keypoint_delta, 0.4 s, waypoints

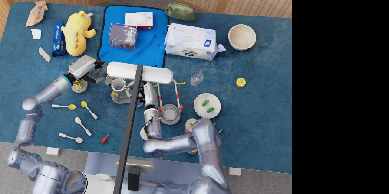R -75 1393 515, -94 -2 34, 34 15 93, 15, tips -14 103 112, -32 120 135, -27 82 75, -44 82 67, -61 88 57. L -163 1352 556, 92 19 -34, 38 -25 89, 15, tips 29 97 109, 58 118 132, 54 83 87, 90 89 99, 80 91 59. Camera 1505, 0 95 32, 100 0 0

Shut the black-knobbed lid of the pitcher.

R500501500505504514495500486t500500500i500500500 L525460487474572496482564524t500500500m500500500
